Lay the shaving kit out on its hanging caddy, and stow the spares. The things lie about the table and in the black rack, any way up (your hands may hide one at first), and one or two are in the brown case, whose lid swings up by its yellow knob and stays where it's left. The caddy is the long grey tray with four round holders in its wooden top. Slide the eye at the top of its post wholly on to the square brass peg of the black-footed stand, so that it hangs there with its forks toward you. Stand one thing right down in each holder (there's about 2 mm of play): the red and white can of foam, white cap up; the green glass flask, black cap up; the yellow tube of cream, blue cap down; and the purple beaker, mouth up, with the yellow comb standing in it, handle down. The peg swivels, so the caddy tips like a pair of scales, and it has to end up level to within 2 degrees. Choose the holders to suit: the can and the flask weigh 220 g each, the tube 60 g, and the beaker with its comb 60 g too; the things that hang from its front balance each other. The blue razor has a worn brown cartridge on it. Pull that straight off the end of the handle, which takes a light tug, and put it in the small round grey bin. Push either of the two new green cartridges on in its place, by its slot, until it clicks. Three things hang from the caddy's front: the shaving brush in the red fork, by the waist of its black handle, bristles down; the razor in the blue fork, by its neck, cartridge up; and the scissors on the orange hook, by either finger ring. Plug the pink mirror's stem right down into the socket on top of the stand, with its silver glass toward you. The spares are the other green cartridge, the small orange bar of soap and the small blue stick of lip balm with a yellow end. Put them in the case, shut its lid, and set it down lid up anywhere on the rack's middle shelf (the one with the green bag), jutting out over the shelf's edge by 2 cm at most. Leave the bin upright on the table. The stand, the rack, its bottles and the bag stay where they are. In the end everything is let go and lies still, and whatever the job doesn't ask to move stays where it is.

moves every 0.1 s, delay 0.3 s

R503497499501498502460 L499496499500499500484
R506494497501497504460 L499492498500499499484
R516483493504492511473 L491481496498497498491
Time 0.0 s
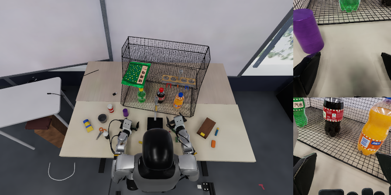C556 R543736371476526593595487528082e562735284 L477752370528533590595502470082e462736282

R523474490506487517492 L483473495496495497500
R526458496507488518500 L465472500491494498500
R525449502507490516500 L451475506487493498500
R516442515504497509500 L437483511483492498500
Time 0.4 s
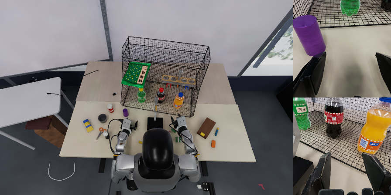C556 R546733370468522592594494534042e564734283 L475748369526534590596500472066e460736283

R510441524501503503500 L430491512480491497500
R503445535501510499500 L431499517478490498500
R502453540502515498500 L435503519479489499500
R501466550506522500500 L452512525481488502500
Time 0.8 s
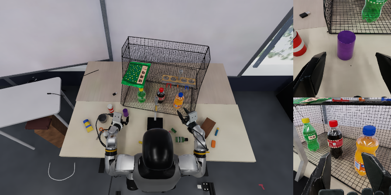C556 R553712374457508590590504543042e570730293 L456738373519548586598496480066e451729294

R501476558509528501500 L465521529483488505500
R501482560512530501500 L479523525486490506500
R500481558514530499500 L483519517490491507500
R500485547513525498500 L488511508495494505500
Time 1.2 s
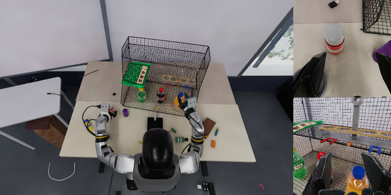C556 R552697388474501597597502526042e567725310 L441739381512563577599493490066e444720306

R500487537511521498500 L493504504498497503500
R501490522507513498500 L494498502
R499492513505508499500 L495495503
R500493505503503499500 L495494503
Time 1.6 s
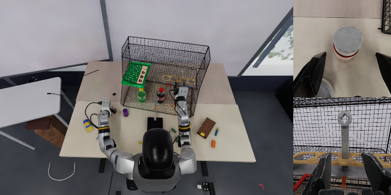C556 R551691407506487599600502494042e554721321 L438746387503572570600498498066e447716314

R498493503 L496494502
R498491501 L496495501
R498491500 L497496501
R498490500 L498497501
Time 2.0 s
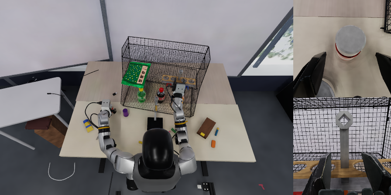C556 R552691412516483597599502484042e550718324 L437746387502572569600499498066e447715315

R498490500 L499498500
R498492500
R499496500
hold
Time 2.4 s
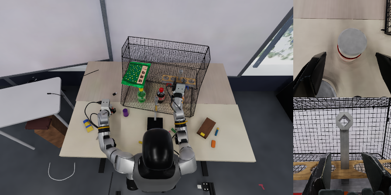C556 R551690412516482597599502484042e550718325 L437745387502572570600499499066e447715315

hold
hold
hold
hold
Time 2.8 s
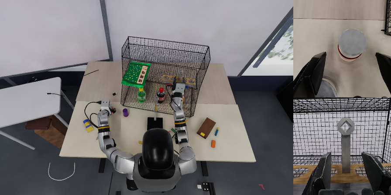C556 R551689412515481597599502485042e550717325 L437745387501572570600499499066e447715315

R501499504
R501498507
R503497516
R505497522
R506499521
R505504515499501500500
R504505507
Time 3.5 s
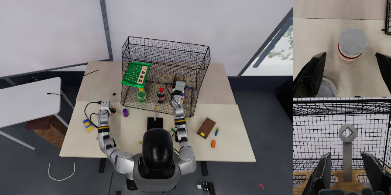C556 R551686416516480597599502484042e550714328 L437745387501572570600499499066e447715315

R502502503
hold
hold
hold
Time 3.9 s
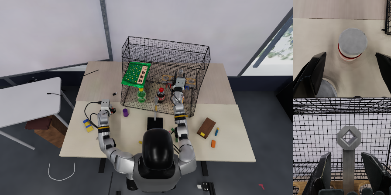C556 R552687420517481597599501483042e549709330 L437745387501572570600499499066e447715315

R500499500501500501460
R500500500500500501460
R500500500500500501472
R499500500500500500488
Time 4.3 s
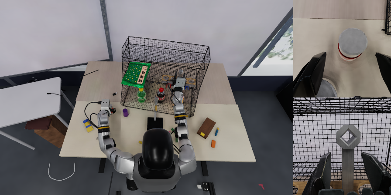C556 R553687420517481597599501483035e549709330 L437745387501572570600499499066e447715315

R499500500500500500488
R499500500500500500488
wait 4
R499497499
R499495499
R498488493
R497482488
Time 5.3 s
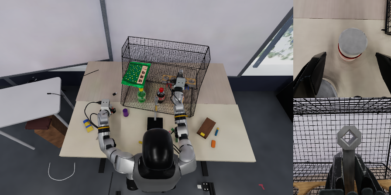C556 R553687420517481597599502483012e549709330 L437745387501572570600499499066e447715315

R494477482501499500490
R493478479500498501490
R486478482495494501490
R480477485492491501490
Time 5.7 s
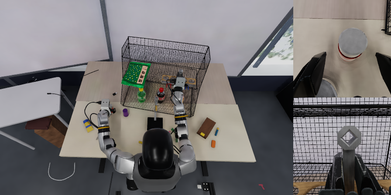C556 R551683417516482597599501484012e549710330 L437745387501572570600499499066e447715315

R471472488486486500490
R467468488483482500490
R472475484482484496490
R479488480483487492490
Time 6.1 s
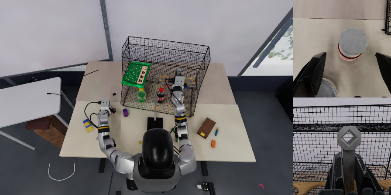C556 R544675412507491599600500493012e549706331 L437745387501572570600499499066e447715315

R498507472490497484490
R510514465498503477490
R520519459504508472490
R522518457507510470490
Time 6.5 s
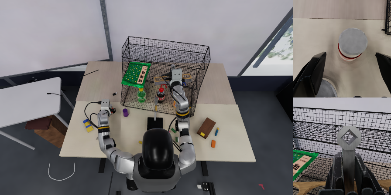C556 R536667405490509599599491510012e551697334 L437745387501572570600499499066e447715315

R520516461507509473490
R519514466507508476490
R516513469506507480490
R514516470506507482490
